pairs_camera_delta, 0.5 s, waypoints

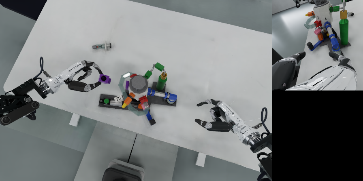R 212 74 631, -92 -6 38, 26 -81 52, 50, tips -1 94 197, -1 172 206, -11 117 143, -31 122 144, -48 129 144. L -120 -40 630, 97 22 8, 21 -97 12, 23, tips 26 104 197, 28 159 206, 31 119 145, 50 121 142, 66 128 140. Camera 760, -2 -27 -96

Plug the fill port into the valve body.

R: position x=+0 y=+0 z=+0 rotation rx=-0.1 ry=+0.0 rz=+0.0 grip=+4 thumb thumb_x=+0 thumb_y=+1 thumb_z=+0 index index_x=+0 index_y=-1 index_z=+0 | L: position x=+46 y=+18 z=+7 rotation rx=-11.3 ry=+17.7 rz=-9.2 grip=-23 thumb thumb_x=+0 thumb_y=+0 thumb_z=+0 ring ring_x=+0 ring_y=+0 ring_z=+0
